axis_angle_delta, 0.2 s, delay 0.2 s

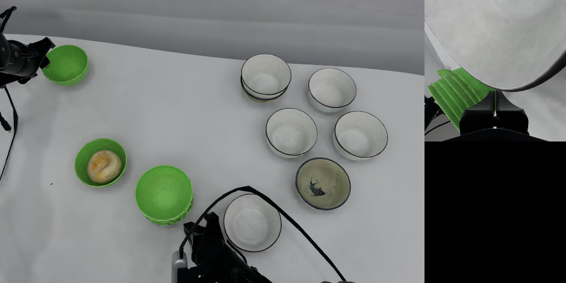R 279 47 46, 56 60 -58, -71 -3 -71, 0. L 593 444 95, 47 15 -87, -67 70 -24, 27. Camera 163 -7 751, 40 4 -91, 11 -99 0

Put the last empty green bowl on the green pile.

right position: -0.1 -0.1 0.1; rotation: 0.55 0.77 -0.32 0.3
left position: 0.0 0.4 -2.4; rotation: 0.01 0.98 0.20 1.9; gripper: 2.8
